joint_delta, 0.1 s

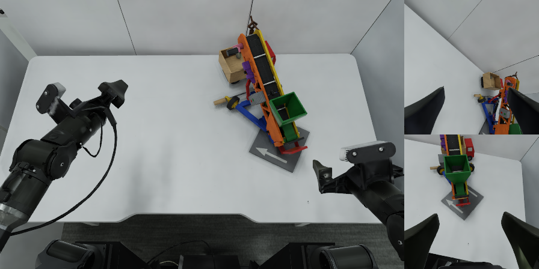R joints 8 36 -37 -1 51 -7, 197 -281 263, 71 10 -70, 21 -98 7, 89. L joints -14 60 -47 -1 20 -53, 328 212 303, 83 -23 -51, 23 -69 69, 90. Camera 2 -3 847, 40 2 -92, 1 -100 -2

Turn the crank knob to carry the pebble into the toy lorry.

R493503500515504486501 L521427531509598533500
